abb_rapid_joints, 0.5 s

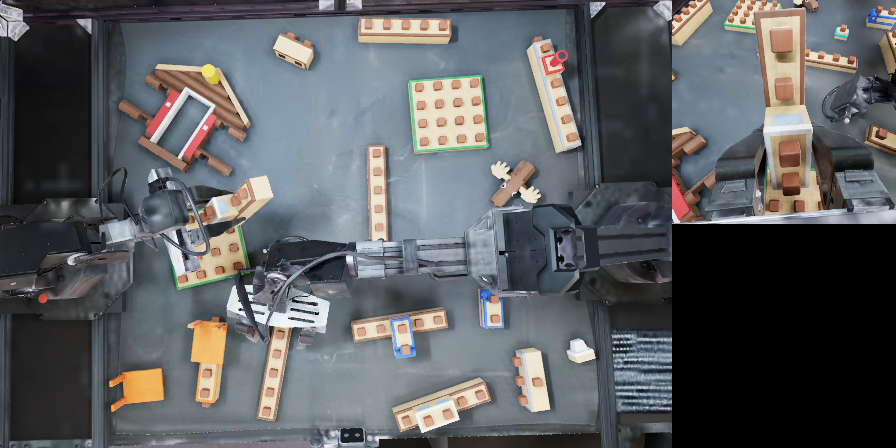R joints 1 51 -36 36 69 93, -144 122 35, -56 12 -82, 21 98 0, 64. L joints 9 -29 74 157 16 -165, 69 173 114, 23 -84 -49, -96 -28 4, 31. Camera -8 15 856, 7 1 -100, -3 -100 -1
T_ROB_R: MoveAbsJ [0.8,50.8,-36.0,36.1,68.7,92.8], vmax, fine, tool0;
T_ROB_R: g_MoveTo 63.9;
T_ROB_L: MoveAbsJ [8.7,-28.9,74.3,157.4,16.1,-164.7], vmax, fine, tool0;
T_ROB_L: g_MoveTo 31.2;

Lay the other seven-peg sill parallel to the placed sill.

T_ROB_R: MoveAbsJ [2.0,52.0,-36.7,36.2,67.8,93.1], vmax, fine, tool0;
T_ROB_R: g_MoveTo 64.8;
T_ROB_L: g_MoveTo 0.0;
